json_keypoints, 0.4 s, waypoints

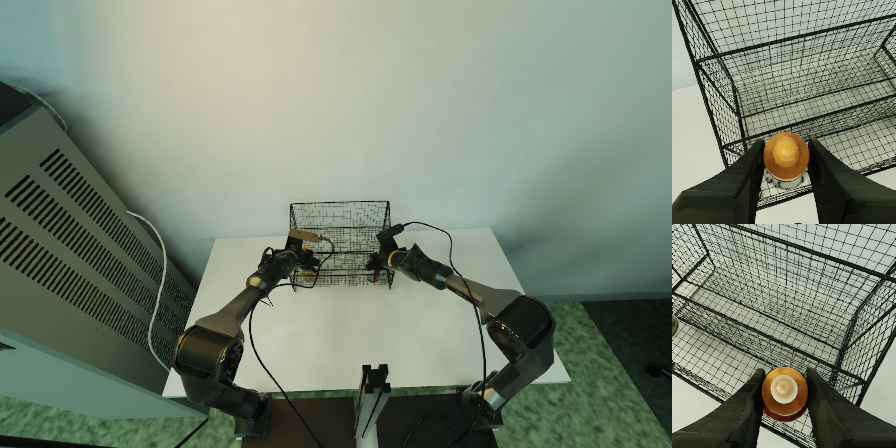R 397 -66 178, 62 30 -72, 43 -90 0, 31. L 403 165 196, 67 -20 -72, -30 -95 -2, 30. Camera -129 56 930, 67 1 -75, -3 -100 -3
{"right": {"points": [322.4, -101.5, 264.7, 386.1, -42.9, 177.8, 407.9, -88.8, 177.6]}, "left": {"points": [323.0, 189.2, 282.6, 395.4, 141.3, 196.0, 410.7, 189.4, 196.9]}}

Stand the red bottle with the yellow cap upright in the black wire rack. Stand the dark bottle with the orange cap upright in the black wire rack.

{"right": {"points": [324.0, -100.7, 261.9, 390.5, -49.2, 174.4, 405.9, -81.7, 174.4]}, "left": {"points": [323.2, 190.2, 272.4, 395.9, 148.5, 184.6, 407.0, 182.9, 184.9]}}
